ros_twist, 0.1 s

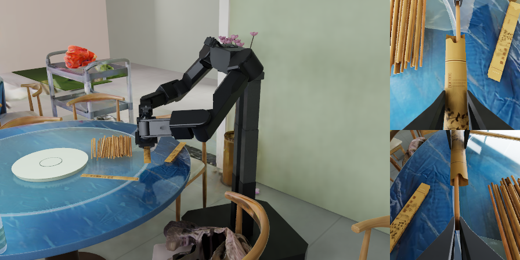R 519 -107 114, 14 78 -61, 98 -18 -1, 6. L 554 56 115, -12 -63 -77, -98 18 0, 28. Base. Camera 859 1729 813, -29 -89 -34, -95 31 0

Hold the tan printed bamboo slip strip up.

right_twist: {linear: {x: 0.003, y: 0.143, z: 0.019}, angular: {x: 0.11, y: -0.01, z: 0.10}}
right_gripper: {position: 0.000}
left_twist: {linear: {x: 0.000, y: 0.000, z: 0.000}, angular: {x: -0.03, y: 0.01, z: -0.01}}
left_gripper: {position: 0.022}
cmd_vel: {linear: {x: 0.000, y: 0.000}, angular: {z: 0.00}}
